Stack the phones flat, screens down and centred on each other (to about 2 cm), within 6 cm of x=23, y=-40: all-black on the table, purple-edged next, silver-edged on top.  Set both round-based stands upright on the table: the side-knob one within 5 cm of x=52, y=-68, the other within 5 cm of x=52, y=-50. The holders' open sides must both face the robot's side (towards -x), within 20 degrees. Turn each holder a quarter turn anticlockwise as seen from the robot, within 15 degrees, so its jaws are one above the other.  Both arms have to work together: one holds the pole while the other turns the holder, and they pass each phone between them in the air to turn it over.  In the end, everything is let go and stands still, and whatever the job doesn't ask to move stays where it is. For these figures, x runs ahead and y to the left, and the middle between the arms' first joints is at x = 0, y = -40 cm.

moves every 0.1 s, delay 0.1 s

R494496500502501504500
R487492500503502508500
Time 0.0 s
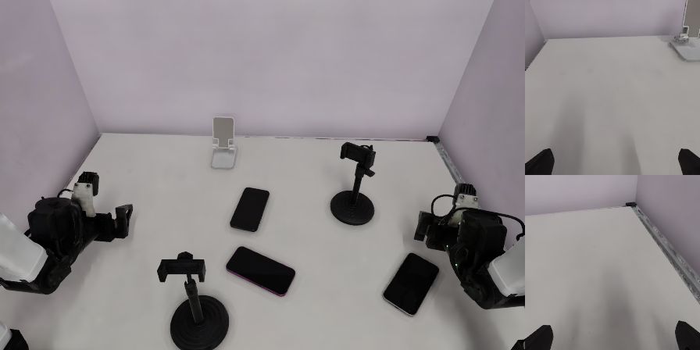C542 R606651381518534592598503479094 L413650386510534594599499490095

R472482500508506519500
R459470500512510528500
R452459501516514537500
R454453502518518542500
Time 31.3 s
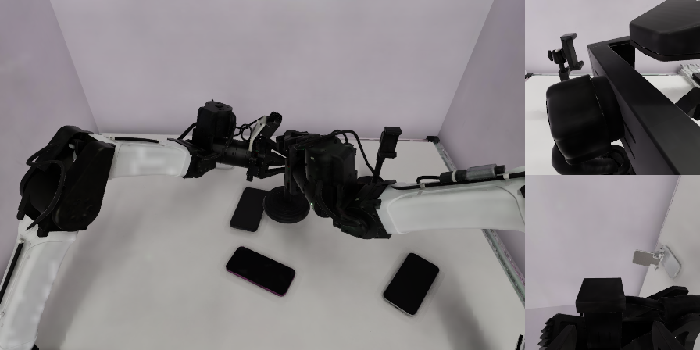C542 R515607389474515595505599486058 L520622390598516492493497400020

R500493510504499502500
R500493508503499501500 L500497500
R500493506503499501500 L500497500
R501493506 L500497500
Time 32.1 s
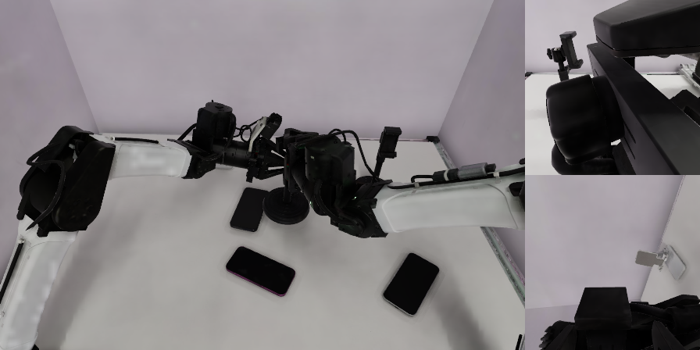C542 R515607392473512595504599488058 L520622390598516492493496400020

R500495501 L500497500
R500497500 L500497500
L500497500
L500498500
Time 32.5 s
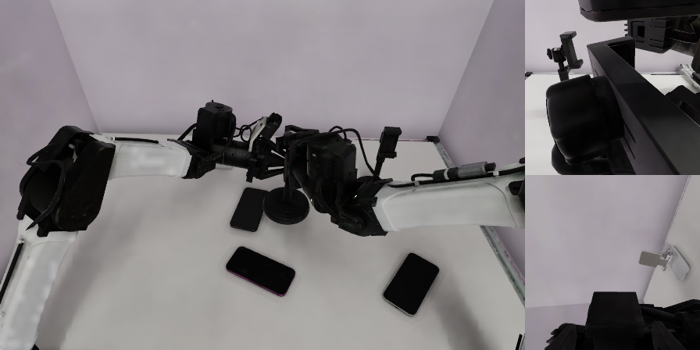C542 R514606392472511596503599490058 L520622390598516492493496400020

hold
hold
hold
hold
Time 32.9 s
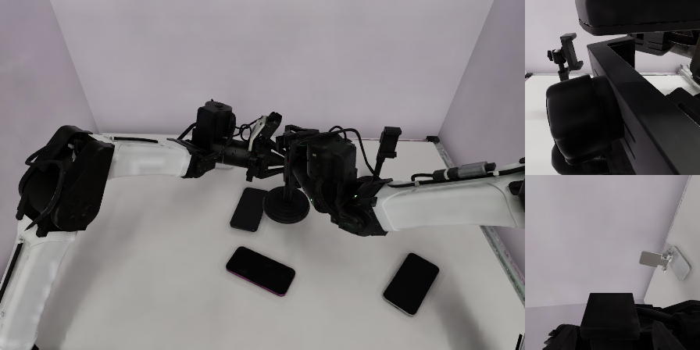C542 R514606392472511596503599490058 L520622390598516492493497400020

hold
R500500500499500500460
R501500500499500500460
R500500500499500500461
R500501500499500500482
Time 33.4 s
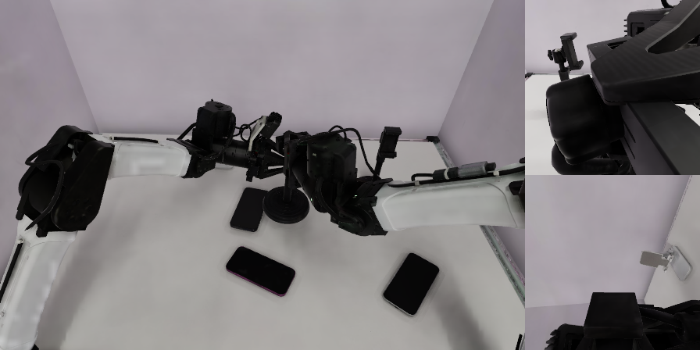C542 R514605392472510596503599490025 L520622390598516492493496400020

R501501500499500500482
R501501500499500500482
R500501500502499491490
R500501500504498482490
R501502500509497465490
R501502500513496451490
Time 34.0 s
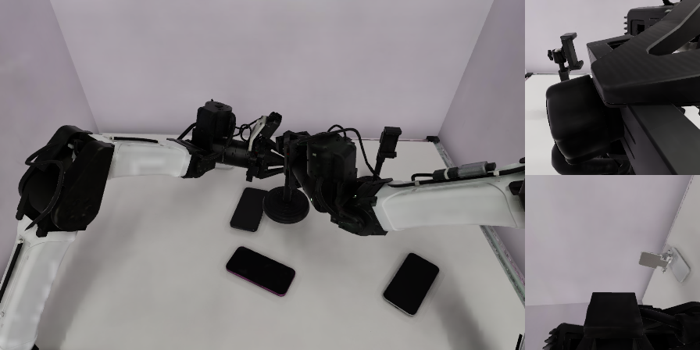C542 R514606392472510596509599492025 L520622390598516492493496400020

R501502500517494439490
R501503500519494431490
R502503500520493427490
R502503500521493424490
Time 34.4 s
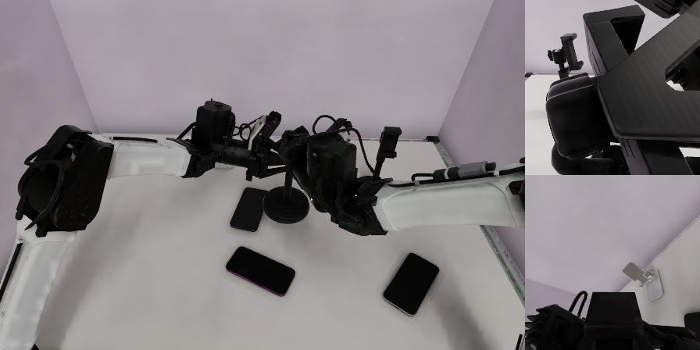C542 R514606392472511595554584507025 L520621390598516492493496400020

R503503500520494427490 L501502501
R503504500519494430490 L501502501
R503503500516495442490 L501502501
R503504500513496452490 L502502501
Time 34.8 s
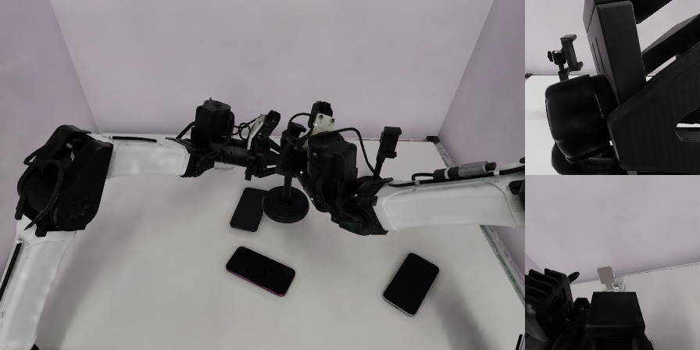C542 R515605392472511595591535523025 L519621390598515492492496400020

R503503499509498467490 L502502501
R503503499506499478490 L502502500
R503503499503500486490 L502502500
R503503499502500491490 L502502500
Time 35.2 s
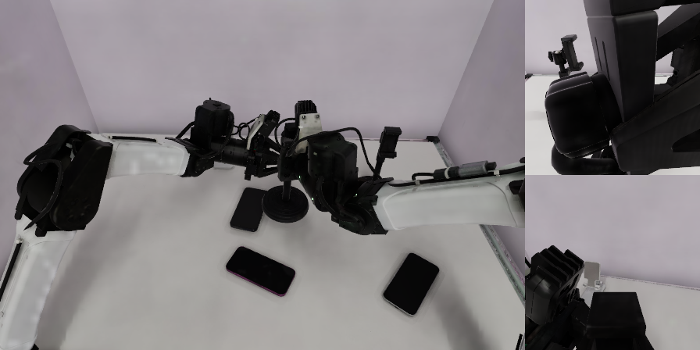C542 R515605393471511595596506528025 L519621390598515492492496400020

R503503499502501493490 L502502499
R503503499501501494490 L502502499
R503503499501501496490 L502502499
R503503499 L502502499
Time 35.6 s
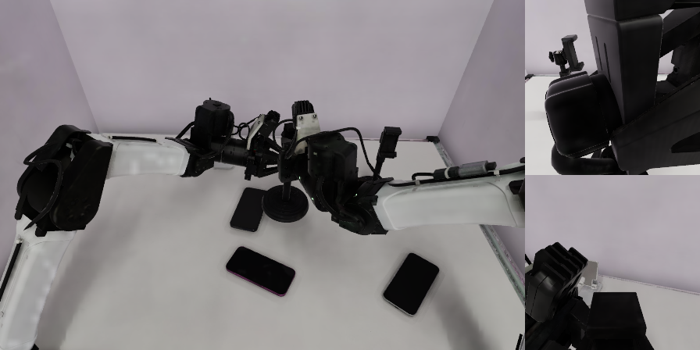C542 R515605393472511595596501529025 L519621391598515492492497400020

R503503499 L502502499
R503503499 L502502498
R502503499 L502502498
R502503499 L501501499
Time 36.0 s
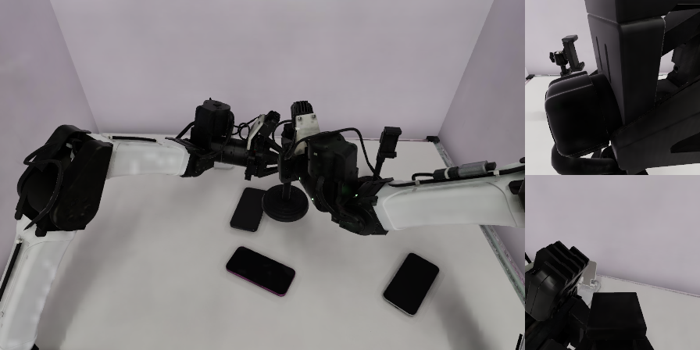C542 R515606393472511595596499529025 L519621391598516492493498400020

R502503499 L501501499
R502503499
R502502499
R501502500
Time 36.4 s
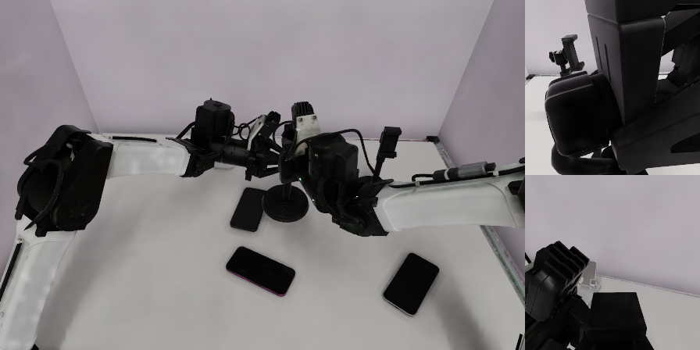C542 R515606392472510595596499529025 L519621391598516493493498400020

R501502500
R501502500
R501502501
R502502501
R502502501
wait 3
L500500500499500500525
L500500500499500500525
L500500500499500500523
R495496499501497501490 L494504504
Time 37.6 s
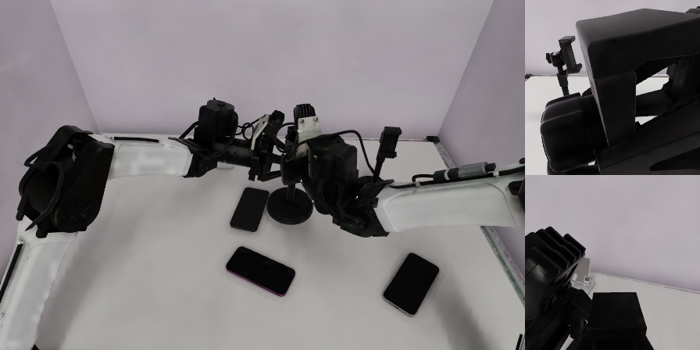C542 R517607393476512596597498525025 L521620390598516493493495400043

R492495499501496502490 L493503504
R492494499501496502490 L493503503
R493495499501496502490 L495503501502502500500
R494495499501496502490 L490502501502502500500
R495495499501497502490 L484501502
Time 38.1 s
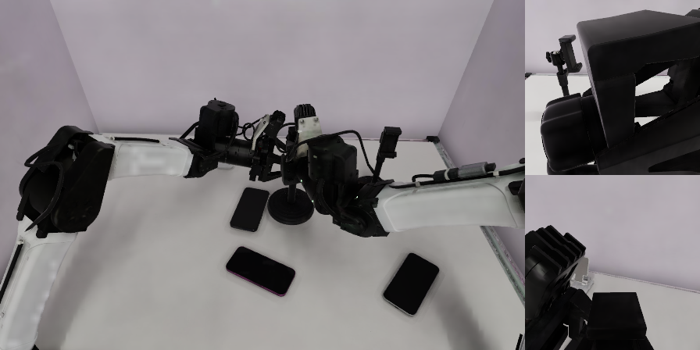C542 R517607393476512596597497525025 L521620389598516492493495400043

R498495507501499501490 L471501503501500500500
R503495515501503501490 L459500505500497502500
R513493535501510501490 L455508504495489507500
R522484553502516502490 L458513503491482512500
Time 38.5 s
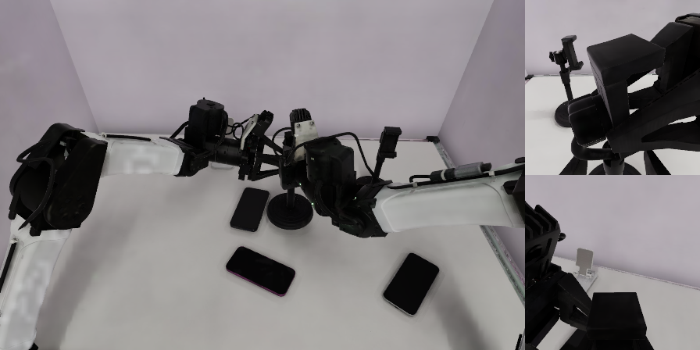C542 R516612393474517595596495528025 L514620391599515492492498400043

R528472568504521504490 L467526498486474517540
R533462571506523506490 L473541500481467522540
R529460556507521506490 L476556503477461526536
R523464540507517506490 L478564503474458528512
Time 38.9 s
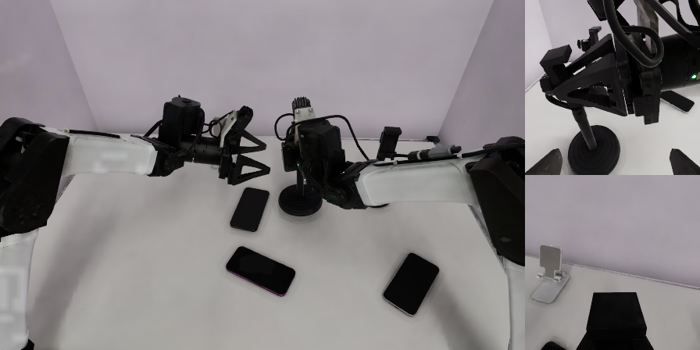C542 R522615412489522597599491514025 L504619391597523511513495401084

R515470521507512505490 L477567502473456530507
R510472511507509505490 L473568502473455530500
R506470506507507506490 L469567502473454530500
R506466505508506507490 L465568500473453530500
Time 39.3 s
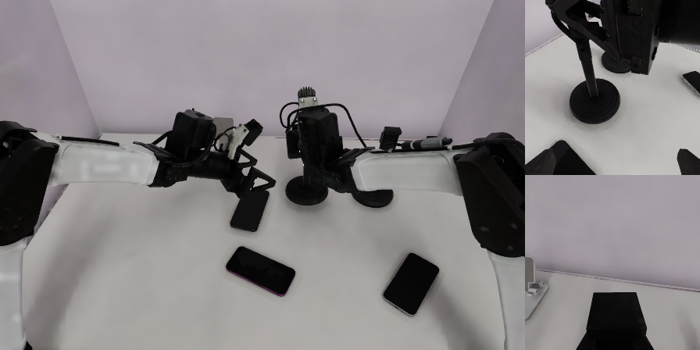C542 R526616419497523597599490506025 L503630391581546535546486413093

R506463505509506508490 L462567499474452531500
R505462505510506508490 L462562499476452531500
R504465505509506507490 L462564499477453531500
R504471503508504506490 L457575495475454532500
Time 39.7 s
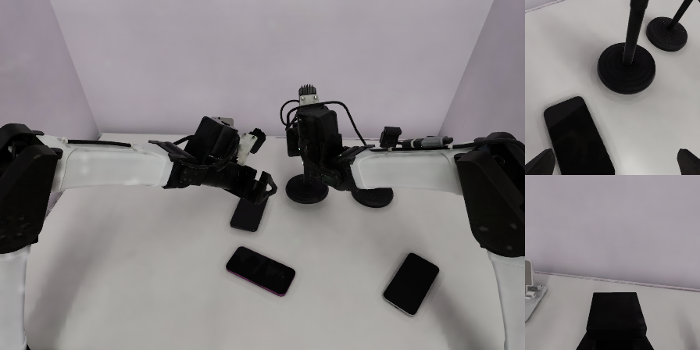C542 R527613420499522598600491503025 L500638392555566551577484438093

R503480501506503505490 L455574491477461530500
R501490500503501503490 L455565488480468527500
R500495499 L459548487486478522500
R499497499 L466535488490485517500
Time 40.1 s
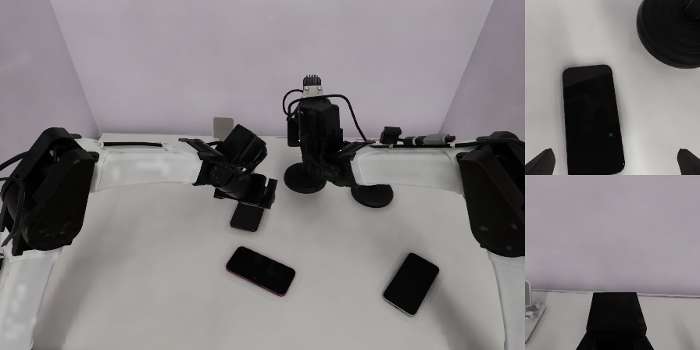C542 R528608421502516599600495499025 L497649393528582551593490465093

R499497499 L471530488493490515500
R499497499 L475528488494492513500
R499498499 L478527489494493512500
R499498499 L479526490495494512500
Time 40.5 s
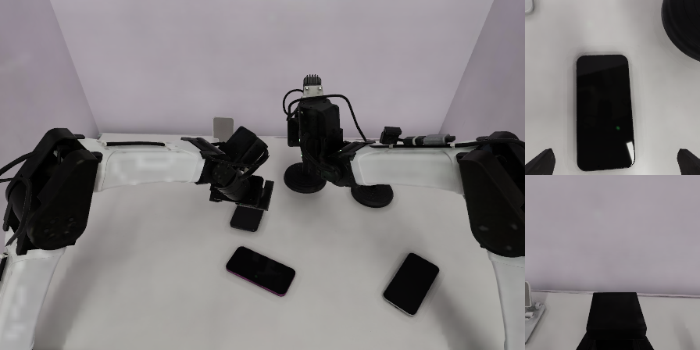C542 R528608421502516599600495499025 L494651393521584550596493472093

R499498499 L481525490495495511500
R499498499 L484521492496497509500
R499498499 L488514494497498506500
R499498499 L492507496498499504500
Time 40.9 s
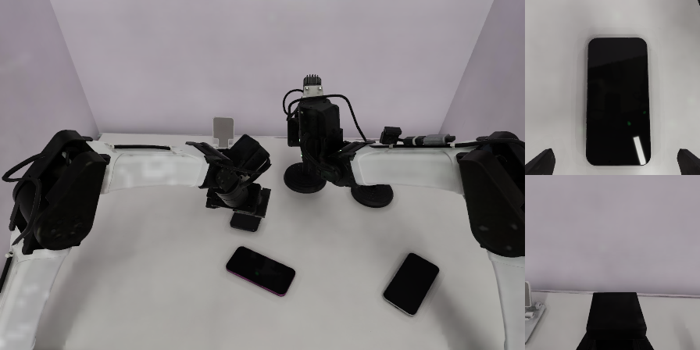C542 R528608421502516599600495499025 L490656391513587548597499476093

R499498499 L496504497
R499498499 L499502498
R499498499
R500498499
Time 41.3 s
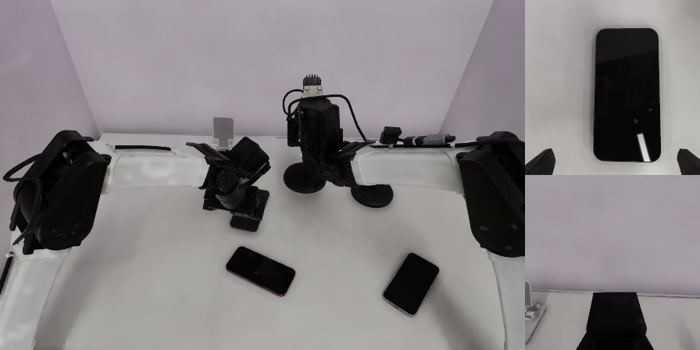C542 R527608421502516599600495499025 L488657390509588547597502477093

R500498499
R500498499
hold
hold
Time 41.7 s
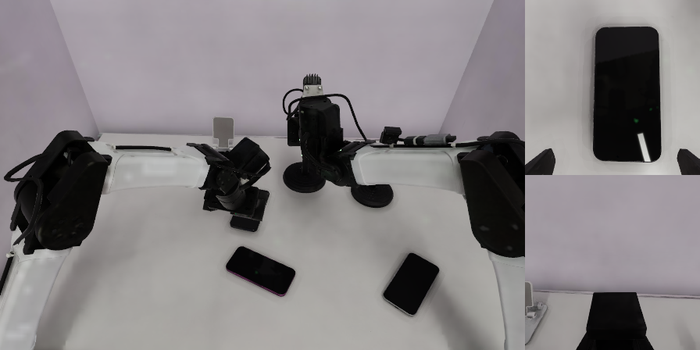C542 R527607421501516599600496499025 L488657390509588547597502477093

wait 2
R500502500
R500502500
hold
R500502500
hold
L505510507
L510520514
